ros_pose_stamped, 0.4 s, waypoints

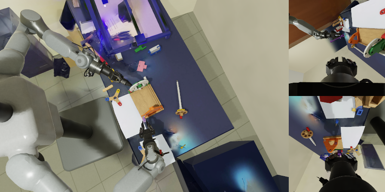R 515 -177 176, 14 76 -64, -99 8 -12, 20. L 505 29 318, 63 -75 -20, 30 47 -83, 22. Camera 461 -308 1344, 9 23 -97, 93 -36 0
right_pose: {position: {x: 0.5148, y: -0.1770, z: 0.1756}, orientation: {x: -0.632, y: 0.649, z: 0.246, w: 0.346}}
right_gripper: {position: 0.0198}
left_pose: {position: {x: 0.5047, y: 0.0289, z: 0.3175}, orientation: {x: -0.055, y: 0.771, z: -0.511, w: 0.375}}
left_gripper: {position: 0.0223}

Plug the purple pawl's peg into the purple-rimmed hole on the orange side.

right_pose: {position: {x: 0.5364, y: -0.1767, z: 0.1202}, orientation: {x: -0.670, y: 0.630, z: 0.267, w: 0.289}}
right_gripper: {position: 0.0000}
left_pose: {position: {x: 0.5045, y: 0.0290, z: 0.3175}, orientation: {x: -0.055, y: 0.771, z: -0.512, w: 0.375}}
